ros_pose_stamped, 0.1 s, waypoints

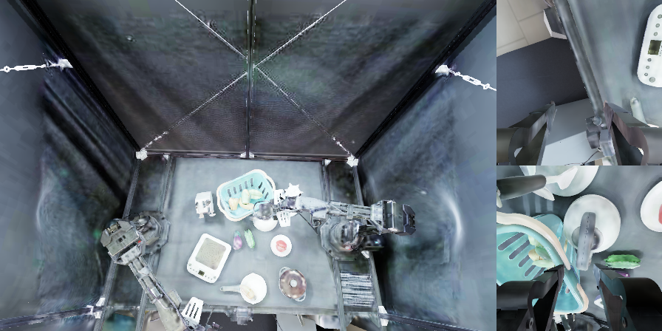R 84 -112 162, 12 39 -91, -96 -17 -20, 33. L -327 189 166, 2 0 -100, 94 -34 2, 48. Camera -215 2 1232, 44 0 -90, 3 -100 2
right_pose: {position: {x: 0.0842, y: -0.1121, z: 0.1618}, orientation: {x: -0.762, y: 0.613, z: 0.075, w: 0.194}}
right_gripper: {position: 0.0326}
left_pose: {position: {x: -0.3269, y: 0.1891, z: 0.1664}, orientation: {x: 0.817, y: 0.577, z: 0.009, w: 0.003}}
left_gripper: {position: 0.0475}

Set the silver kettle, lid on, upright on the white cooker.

right_pose: {position: {x: 0.0822, y: -0.1076, z: 0.1173}, orientation: {x: -0.756, y: 0.619, z: 0.084, w: 0.196}}
right_gripper: {position: 0.0324}
left_pose: {position: {x: -0.3265, y: 0.1888, z: 0.1670}, orientation: {x: 0.813, y: 0.583, z: 0.009, w: 0.003}}
left_gripper: {position: 0.0478}
